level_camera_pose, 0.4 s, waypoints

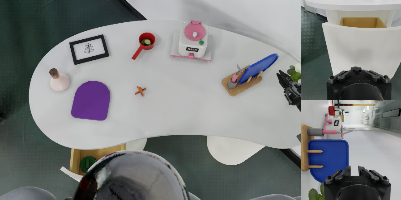R 463 970 508, -49 -1 87, 0 -100 -1, 19. L -258 1272 145, -1 54 84, 100 -1 1, 0. Camera 1143, 0 92 39, 100 0 0
R616743377451499587500400499019 L436818286499554584600499501000

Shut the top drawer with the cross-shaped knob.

R616743377451499587500400499020 L436818288499554584600500501000
